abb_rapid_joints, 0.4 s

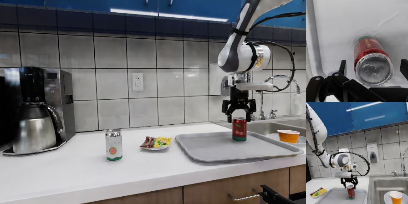R joints -12 9 0 -136 0 145 -7, 497 -99 89, 0 0 -100, 12 99 0, 88. Camera -71 427 234, 97 -22 -6, -22 -97 -3
MoveAbsJ [-11.6,8.6,0.4,-136.0,0.0,145.3,-7.3], vmax, fine, tool0;
g_MoveTo 87.7;

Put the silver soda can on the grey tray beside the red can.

MoveAbsJ [-8.0,1.5,4.1,-136.3,-0.5,138.0,0.6], vmax, fine, tool0;
g_MoveTo 87.5;
